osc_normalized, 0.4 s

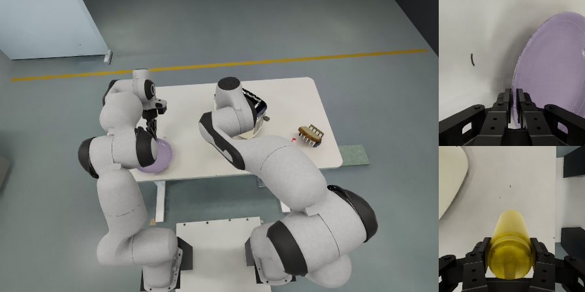R 421 -77 187, 1 0 -100, -100 5 -1, 41. L 528 290 45, -60 0 -80, -80 -1 60, 7. Camera -82 -31 1036, 48 -1 -88, -5 -100 -2

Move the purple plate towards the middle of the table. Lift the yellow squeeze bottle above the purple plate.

[0.046, 0.406, 0.095, 0.003, -0.001, -0.140, 0.99, 0.056, -0.535, 0.004, 0.000, 0.000, 0.000, 1.00]
